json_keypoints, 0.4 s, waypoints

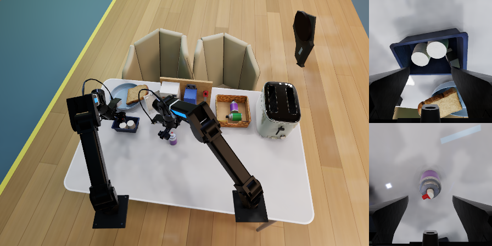R 382 39 108, 0 0 -100, -84 55 0, 73. L 483 330 102, 18 -26 -95, 39 91 -17, 64. Camera -191 -28 1101, 54 0 -84, -4 -100 -3
{"right": {"points": [382.5, 39.1, 228.5, 421.2, 13.7, 108.4, 343.2, 64.5, 108.6]}, "left": {"points": [461.5, 360.7, 215.9, 499.3, 367.6, 94.7, 467.1, 291.9, 109.2]}}

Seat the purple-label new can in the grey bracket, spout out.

{"right": {"points": [382.3, 40.3, 184.3, 421.3, 14.0, 64.3, 343.0, 65.9, 64.2]}, "left": {"points": [461.5, 360.6, 215.8, 499.3, 367.9, 94.6, 466.9, 291.6, 109.2]}}
